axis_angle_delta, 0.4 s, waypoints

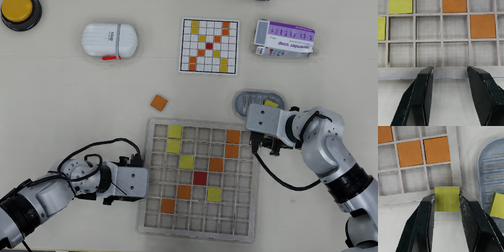R 277 -123 26, 5 45 -89, 98 -21 -5, 24. L 182 108 18, -7 -59 -80, -99 11 0, 34. Camera 141 3 864, 18 2 -98, -1 -100 -2

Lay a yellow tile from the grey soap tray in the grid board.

right position: -10.4 5.0 0.9; rotation: 0.59 0.19 0.79 6.4; gripper: 1.7
left position: -0.2 0.3 -0.4; rotation: 0.70 0.44 0.56 1.2
